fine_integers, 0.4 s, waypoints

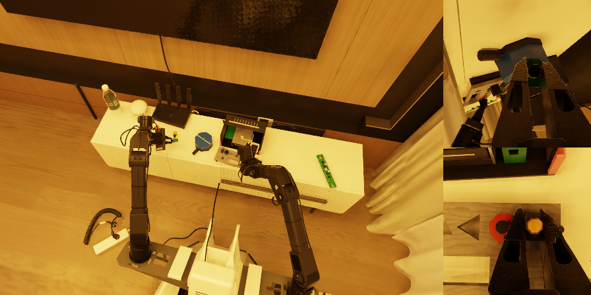R 497 -45 44, 70 -7 -71, -10 -100 1, 10. L 478 373 84, 48 -45 -75, 87 29 39, 9. Camera -202 -51 1320, 49 12 -86, 24 -97 1
49734,-4465,4407,28649,-1344,11772,1000,47850,37294,8442,15434,18681,-480,898

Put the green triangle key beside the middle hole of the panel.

49619,-4106,4252,28622,-1421,11775,2499,48028,32922,9367,18009,16035,764,0
